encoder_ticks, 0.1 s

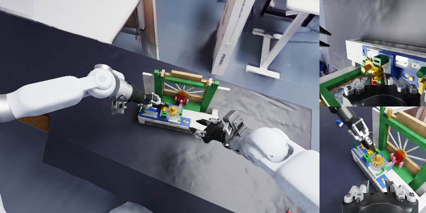R joints 70 44 -120 111 97 -14 -17, 493 -85 198, 34 58 -74, 87 -50 0, 39. L joints -27 -38 75 -92 23 -29 19, 558 54 143, 27 -66 -70, -7 71 -70, 28. Camera 198 -45 898, 42 14 -90, 31 -95 0
2846,2546,688,3307,3154,1894,1850,39,1737,1615,2900,997,2312,1722,2260,28

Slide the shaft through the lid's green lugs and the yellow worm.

2846,2546,688,3307,3154,1894,1850,39,1745,1610,2903,1002,2320,1725,2254,15
